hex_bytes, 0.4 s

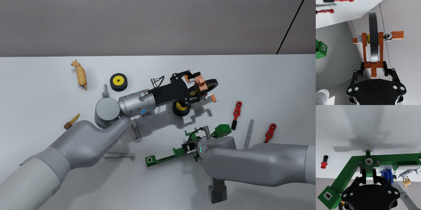R 105 968 362, -13 88 46, -96 1 -30, 16. L 106 858 482, 91 14 39, -37 -19 91, 44. Camera 1052, 0 90 44, 100 0 0

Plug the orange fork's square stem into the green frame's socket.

8D084B70D6618474EBFFF800800800800800800FFF
